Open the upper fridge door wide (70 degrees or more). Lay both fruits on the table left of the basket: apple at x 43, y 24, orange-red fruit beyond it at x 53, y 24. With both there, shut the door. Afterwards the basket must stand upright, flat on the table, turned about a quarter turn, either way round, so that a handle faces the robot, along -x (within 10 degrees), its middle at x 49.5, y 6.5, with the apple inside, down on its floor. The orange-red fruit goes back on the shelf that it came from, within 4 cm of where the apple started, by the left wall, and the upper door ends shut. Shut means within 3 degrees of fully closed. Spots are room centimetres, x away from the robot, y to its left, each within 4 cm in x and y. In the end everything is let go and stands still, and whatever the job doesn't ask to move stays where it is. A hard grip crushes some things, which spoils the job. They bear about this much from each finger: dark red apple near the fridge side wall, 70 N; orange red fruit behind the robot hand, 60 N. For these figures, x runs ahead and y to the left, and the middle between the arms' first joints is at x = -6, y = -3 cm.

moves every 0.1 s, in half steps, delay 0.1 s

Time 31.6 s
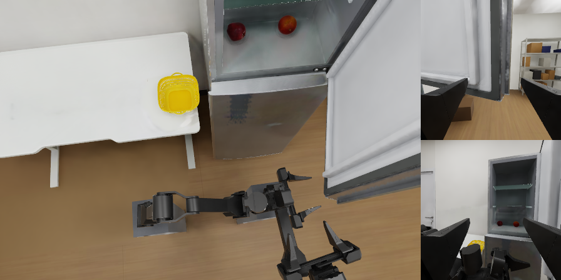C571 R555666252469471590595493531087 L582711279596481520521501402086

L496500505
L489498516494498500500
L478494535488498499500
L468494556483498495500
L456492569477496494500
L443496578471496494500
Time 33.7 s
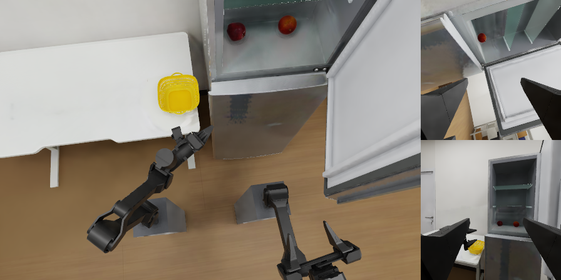C571 R555666252469471590595493531087 L498718336574488566507403476086

L427530494472492474500
L438528493475492477500
L450524492479494480500
L461518491484496483500
L473516493489496489500
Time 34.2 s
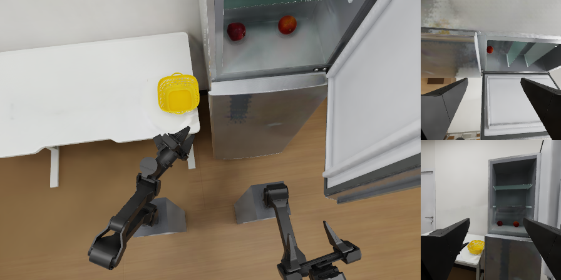C571 R555666252469471590595493531087 L481725334566489574487401498086

L485508496493498494500
L494502498
hold
hold
hold
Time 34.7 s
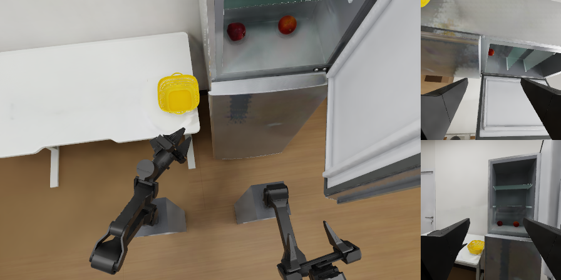C571 R555666252469471590595493531087 L479726334564490576483402502086

hold
R498496506
R498482522498500499500
R495466546494504500500
R494450573490506499500
R492438597490508499500
R493430623488508499500
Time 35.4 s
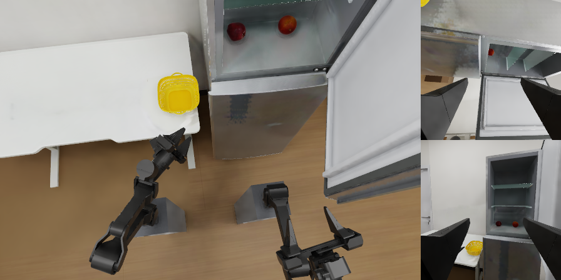C571 R554658263471475592596494529087 L479726334564490576483402502086

R494430650485510500500
R496436671485510500500
R499446693484512500500
R502462710484514500500
R506482726481514501500
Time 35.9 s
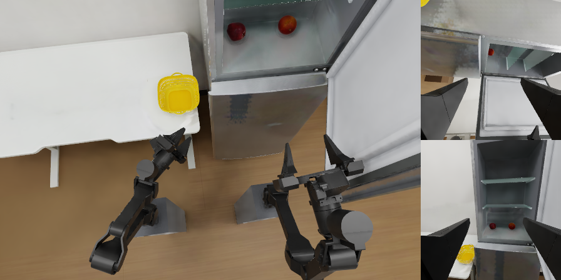C571 R552642305479489597598497521087 L479726334564490576483402502086

R512506736481514501500
R519532740480514499500
R526556735482514499500
R530580728482514499500
R534600715481514501500
